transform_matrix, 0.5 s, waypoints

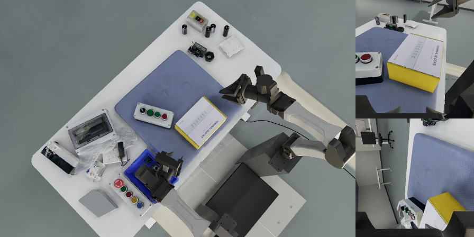R 382 -190 204, 85 23 -46, -45 -12 -89, 40. L 353 126 134, 23 -88 -41, -95 -29 9, 43. Camera 268 211 1292, 16 -17 -97, -73 -68 0
right matrix: 0.261 -0.449 0.855 0.382 -0.965 -0.115 0.234 -0.190 -0.007 -0.886 -0.464 0.204; gripper: 0.040
left matrix: 0.199 -0.953 0.227 0.353 -0.370 -0.287 -0.884 0.126 0.908 0.092 -0.410 0.134; gripper: 0.043

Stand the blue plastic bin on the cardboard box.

right matrix: 0.574 -0.119 0.810 0.373 -0.539 -0.800 0.265 -0.133 0.616 -0.589 -0.523 0.200; gripper: 0.039
left matrix: 0.662 -0.343 0.666 0.340 -0.174 -0.935 -0.309 0.183 0.729 0.089 -0.679 0.153; gripper: 0.040
